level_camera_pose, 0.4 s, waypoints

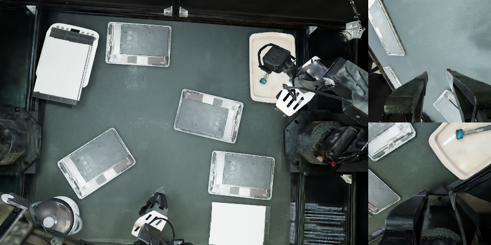R 307 676 119, 1 100 0, 65 0 76, 26. L -30 772 -149, 29 73 62, -44 68 -59, 25. Camera 840, 6 100 7, 100 -6 0
R577669280501600500565500576026 L492693213529573562456568441025

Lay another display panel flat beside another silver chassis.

R577669280501600500565500576027 L474690231499565576486575436025
